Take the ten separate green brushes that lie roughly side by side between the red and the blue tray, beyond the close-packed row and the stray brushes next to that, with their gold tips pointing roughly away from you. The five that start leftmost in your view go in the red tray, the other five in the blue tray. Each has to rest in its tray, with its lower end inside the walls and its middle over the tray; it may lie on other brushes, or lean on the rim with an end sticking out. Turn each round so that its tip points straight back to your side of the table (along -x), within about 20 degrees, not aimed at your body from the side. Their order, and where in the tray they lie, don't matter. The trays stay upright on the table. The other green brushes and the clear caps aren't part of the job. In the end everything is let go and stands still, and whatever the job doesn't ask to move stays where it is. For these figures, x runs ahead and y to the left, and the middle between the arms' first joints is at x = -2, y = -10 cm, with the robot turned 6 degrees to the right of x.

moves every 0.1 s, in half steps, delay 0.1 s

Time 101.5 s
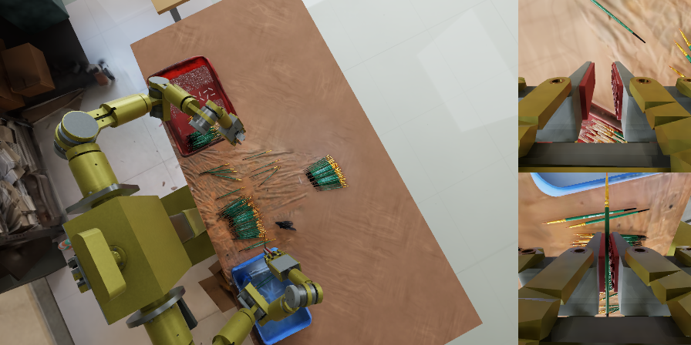C586 R510795180458589518411465470004e507766125 L482800303518598489444501417016e407746346

R496502472487520507496 L516508487498480500500
R497502474487520507496e513496465 L516510489500480500500
R497502474487518507496e519492455 L516512489500478500500
R499506467485518507496 L516512487500480500500
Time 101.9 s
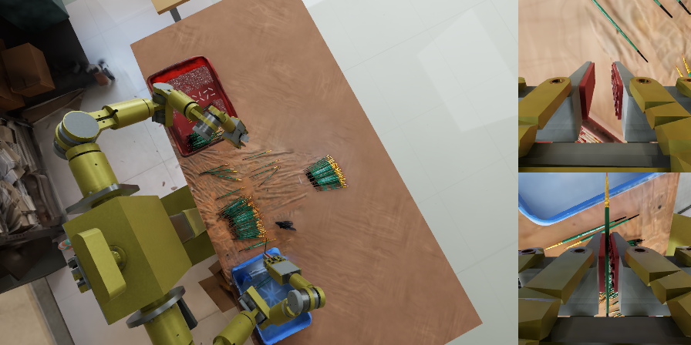C586 R509796174455588515411457488004e508766121 L486801301520598491459500409016e409749341

R498506470485518507496 L514512489500480500500e513524465
R498504472485518505496e510494469 L514512489500478500500e512526461
R499504474485518505496e516490460 L516512487498478500500
R500506469485516505496 L516512489500480500500
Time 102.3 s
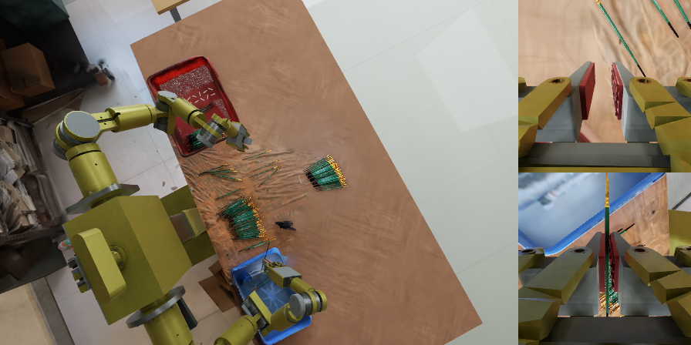C586 R509796168453588512412452505004e509766116 L489804299521598495474500403016e412753334

R498506470484518503496 L516512489500478500500
R496506472484518503496 L514510487500478500500
R497506474484516503496e514488460 L514510489500480500500e512516461
R498506472484518503496e519482451 L516512489500480500500e512518459
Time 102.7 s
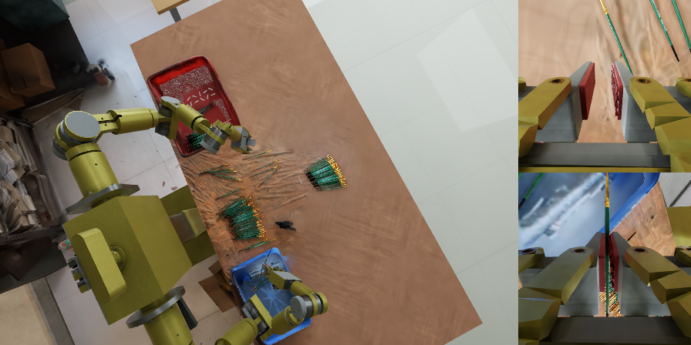C586 R508798162452587508416451523004e510765112 L493806297522598498490500400016e414755329

R499508467482518502496 L516514487498478500500
R498508472480522500496 L514512489500474500500
R497508474476524501496 L514510489500470500500
R499504484486514501496e515484472 L508506490500484500500
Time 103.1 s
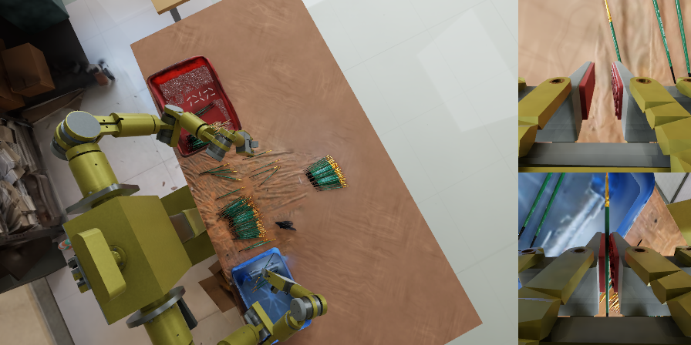C586 R508799156451587502423456545004e512763105 L496809295522598502513500401016e417758322

R499504486488512500496e517480464 L507506493500484500500
R501506477481520498496 L511510494500476500500
R498504482485516499496 L509508492500482500500
R497504484490510500496 L509510492500490500500
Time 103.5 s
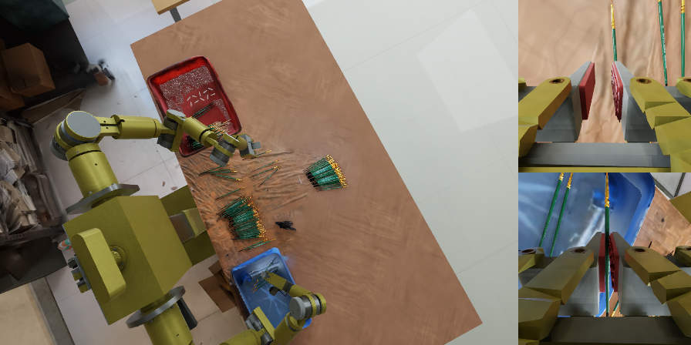C586 R507800152452587499429461558004e514761100 L498810294521598505526500403016e418758317

R499504484491510498496e509486474 L509512492498494500500
R499504484491510498496e510484469 L509512494500496500500
R500504482492508500496 L509510494500496500500
R499504486494506499496 L507510494500496502500
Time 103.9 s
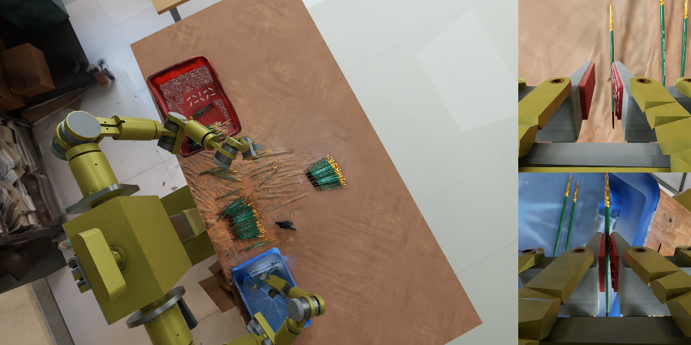C586 R507801149452588497432466565004e514760097 L500812293521598506529500404016e419758315

R500504488494506499496 L507508494
R500502492496506499496 L505506497500498500500
R498502492494508499496e507488482 L504506497
R498502490492510500496e509486482 L502508498
